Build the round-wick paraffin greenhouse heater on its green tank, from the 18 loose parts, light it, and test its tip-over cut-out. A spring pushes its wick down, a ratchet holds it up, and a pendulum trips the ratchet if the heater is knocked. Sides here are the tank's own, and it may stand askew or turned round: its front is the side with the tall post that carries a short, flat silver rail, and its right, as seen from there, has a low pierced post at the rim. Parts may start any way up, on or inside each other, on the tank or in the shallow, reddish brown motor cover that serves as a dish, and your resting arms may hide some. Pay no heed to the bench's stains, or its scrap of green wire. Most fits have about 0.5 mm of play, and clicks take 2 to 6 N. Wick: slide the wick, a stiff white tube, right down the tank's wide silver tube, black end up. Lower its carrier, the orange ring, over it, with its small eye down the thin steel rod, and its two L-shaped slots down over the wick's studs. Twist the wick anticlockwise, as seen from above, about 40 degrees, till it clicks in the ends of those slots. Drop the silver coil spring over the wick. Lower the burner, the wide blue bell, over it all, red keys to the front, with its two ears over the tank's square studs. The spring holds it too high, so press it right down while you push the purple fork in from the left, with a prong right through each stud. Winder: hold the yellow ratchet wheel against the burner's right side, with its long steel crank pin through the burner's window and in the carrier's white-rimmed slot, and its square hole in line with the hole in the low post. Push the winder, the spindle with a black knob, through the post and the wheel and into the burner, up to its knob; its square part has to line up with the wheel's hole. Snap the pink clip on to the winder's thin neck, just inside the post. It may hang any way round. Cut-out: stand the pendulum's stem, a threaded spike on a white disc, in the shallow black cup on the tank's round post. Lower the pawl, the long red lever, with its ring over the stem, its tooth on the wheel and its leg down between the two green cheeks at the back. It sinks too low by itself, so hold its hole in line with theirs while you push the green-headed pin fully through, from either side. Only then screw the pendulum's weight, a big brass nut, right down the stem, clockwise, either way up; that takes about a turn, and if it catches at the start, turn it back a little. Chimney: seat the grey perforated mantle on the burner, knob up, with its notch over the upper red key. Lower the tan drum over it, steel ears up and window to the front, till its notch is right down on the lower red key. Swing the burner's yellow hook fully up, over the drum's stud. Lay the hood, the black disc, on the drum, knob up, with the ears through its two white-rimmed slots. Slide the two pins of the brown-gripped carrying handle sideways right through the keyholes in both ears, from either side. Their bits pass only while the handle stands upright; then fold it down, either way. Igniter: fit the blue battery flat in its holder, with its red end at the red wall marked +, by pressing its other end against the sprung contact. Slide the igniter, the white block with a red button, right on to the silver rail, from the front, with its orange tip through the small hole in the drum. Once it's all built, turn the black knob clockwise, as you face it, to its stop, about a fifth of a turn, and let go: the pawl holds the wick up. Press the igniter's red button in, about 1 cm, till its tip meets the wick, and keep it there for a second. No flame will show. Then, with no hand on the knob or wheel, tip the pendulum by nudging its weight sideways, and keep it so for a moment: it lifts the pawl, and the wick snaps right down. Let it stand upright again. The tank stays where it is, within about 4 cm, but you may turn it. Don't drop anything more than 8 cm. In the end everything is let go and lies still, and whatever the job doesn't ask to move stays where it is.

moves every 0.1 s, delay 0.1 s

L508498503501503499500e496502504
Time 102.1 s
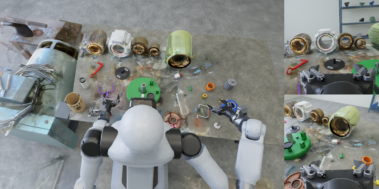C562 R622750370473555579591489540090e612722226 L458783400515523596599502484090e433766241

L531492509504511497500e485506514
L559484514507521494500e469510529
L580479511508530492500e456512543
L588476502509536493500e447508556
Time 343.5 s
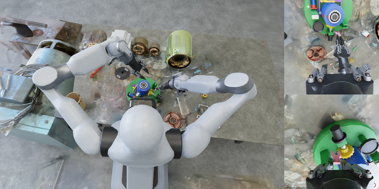C562 R532792412456585528433490426018e617667346 L515728404556583496543476587042e398673356

R492500486507480492490e479480507
R495501487504483493490e483484505
R498501490503488495490e487488503
R500500495502493497490e492493501
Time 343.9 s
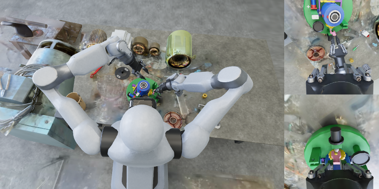C562 R530793407458587524452501412018e610661349 L515728404556583496543476587042e398673356

R501500497e497497500
hold
hold
hold
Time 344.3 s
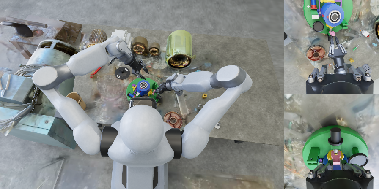C562 R530793406458588523456503410018e608659350 L515728404556583496543476587042e398673356

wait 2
R500502500
R500504500
R500505500
R501505499
R502505499
R502504499
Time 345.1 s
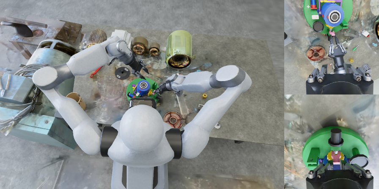C562 R530794406459588523456503410018e608660350 L515728404556583496543476587042e398673356

R501505500
R501505500
R500506500
R500505500
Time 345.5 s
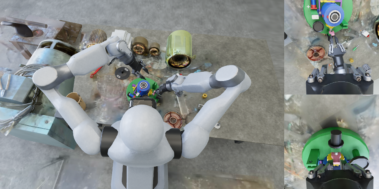C562 R531796405458588523456503410018e608661351 L515728404556583496543476587042e398673356

R500505500
R500506500
R500506500
R500504500
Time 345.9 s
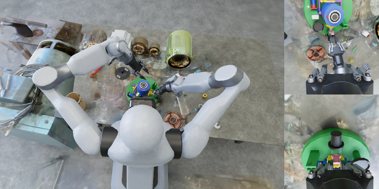C562 R531798405458588523456503410018e608662352 L515728404556583496543476587042e398673356

R500504500
R500505500
R500506500
R500505500
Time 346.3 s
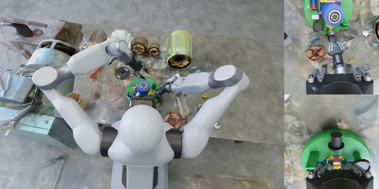C562 R530799406458588523456503410018e607663353 L515728404556583496543476587042e398673356

R501505499
R501505499499501500490
R501506499
R502506499
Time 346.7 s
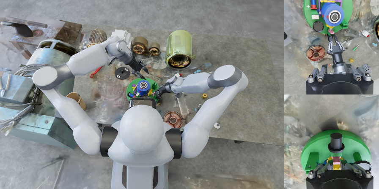C562 R531801406458588523456502410018e607664353 L515728404556583496543476587042e398673356

R503506498499500499490
R504506498
R504506498
R500500500500500500490
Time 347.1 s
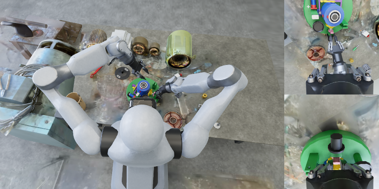C562 R531801406458588523456502410018e607664354 L515728404556583496543476587042e398673356

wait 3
R500501500500500500519
R500501500500500500519
R500501500500500500516
R500500500500500500505
hold
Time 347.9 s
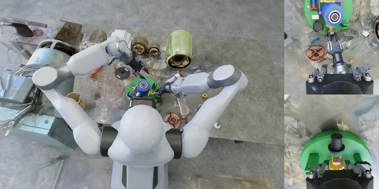C562 R531801406458588523456502410035e607663353 L515728404556583496543476587042e398673356

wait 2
R509483495
R517465490
R511474494
R502492498
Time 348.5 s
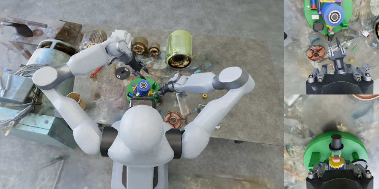C562 R535792404459588523456503410036e611659347 L515728404556583496543476587042e398673356

R500500498
hold
hold
R500480499500500500494
R500460499500500500494
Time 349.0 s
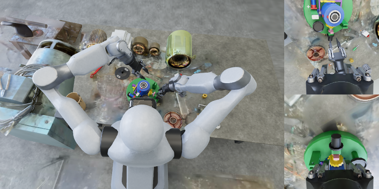C562 R535790402459589522456502410034e611657345 L515728404556583496543476587042e398673356

R499469503501500501495
R499489502
hold
hold
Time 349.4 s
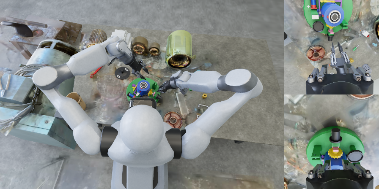C562 R535783403458588523456502410030e612653340 L515728404556583496543476587042e398673356

R511508496499500497500e500500500
R543528487495499489500e501502500
R584550472490499479500e502504501
R621561457487500471500e504505501
R646557440483499466500e505506501
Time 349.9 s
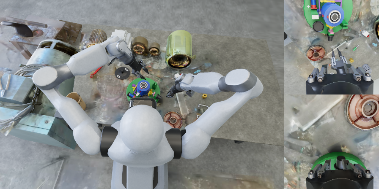C562 R568800392485598511460504409030e613654340 L515728404556583496543476587042e398673356

R590531460489500480500e503504500
R592520456488500480500e503504501
R628515436483498470500e503505501
R637505425482500468500e505507501
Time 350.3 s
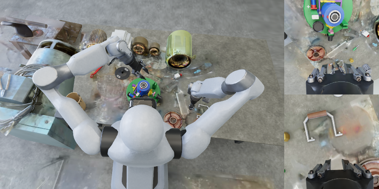C562 R609809373518598492463500407030e614655340 L515728404556583496543476587042e398673356

R603494439485499476500e504505500
R562492462491500486500e502503500
R524497485497501494500e500501500
R505499498
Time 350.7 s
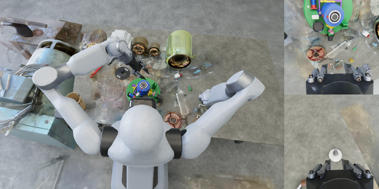C562 R645808351546585476462494408030e616657340 L515728404556583496543476587042e398673356

R499501501
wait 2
R501501500
R503503500500501501500
R504503499
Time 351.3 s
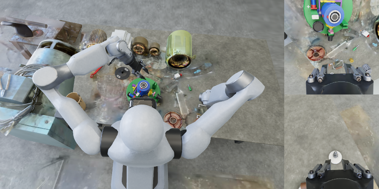C562 R646808351546585476462494408030e616657341 L515728404556583496543476587042e398673356

R505503498500502500500
R504503498e497501505
R504503498e496501506
R505502498500501500500
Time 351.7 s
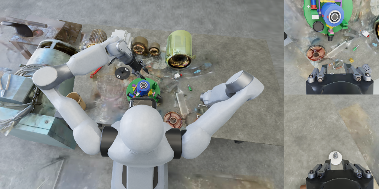C562 R648809350545585475460494409030e616658341 L515728404556583496543476587042e398673356

R504503498500502500500
R504503498
R504503498500502500500
R504503498
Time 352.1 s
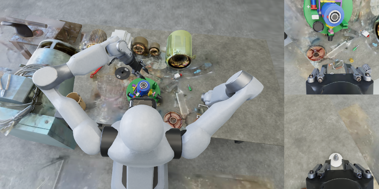C562 R649810350545585474458495409029e616659342 L515728404556583496543476587042e398673356

R503503498500502500500
R502504498
R502504499
R502504499
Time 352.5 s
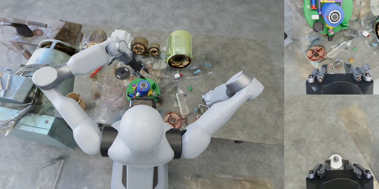C562 R650811349545585473456495410029e617660342 L515728404556583496543476587042e398673356

R502505500
R502505499
R502505499
R502505500
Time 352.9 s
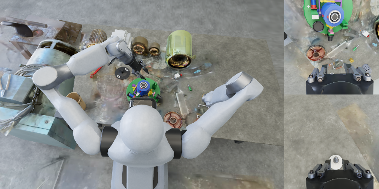C562 R651813349545585473456495410029e617661342 L515728404556583496543476587042e398673356

R502505500
R502504500
R502504499
R502505500
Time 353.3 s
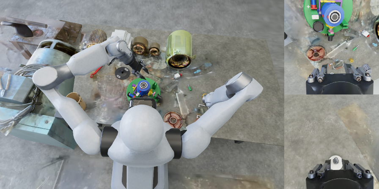C562 R652814348545585473456494410029e618663342 L515728404556583496543476587042e398673356

R502505500
R502505500
R502505500
R502504500
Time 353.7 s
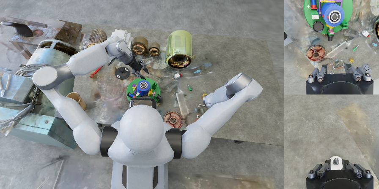C562 R653816348545585473456494410029e619664342 L515728404556583496543476587042e398673356

R501502500500499500470
R500501500500500500470
R500501500500500501482
R500501500500500501489
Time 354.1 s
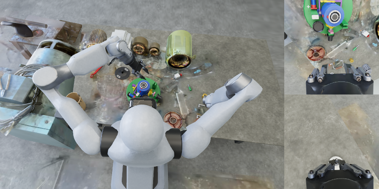C562 R653817348545585473456495410012e619665343 L515728404556583496543476587042e398673356

R499501500500500500488
R500500500500500500488
hold
hold
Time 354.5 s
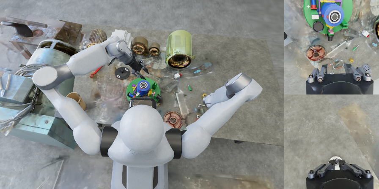C562 R653817348545585473456494410012e619665343 L515728404556583496543476587042e398674356

hold
L499501507499498498500e498504500
L496505528497491494500e496513501
L488514557493481489500e492525502
L471528582490472486500e489536501
L447547601488464485500e487544498
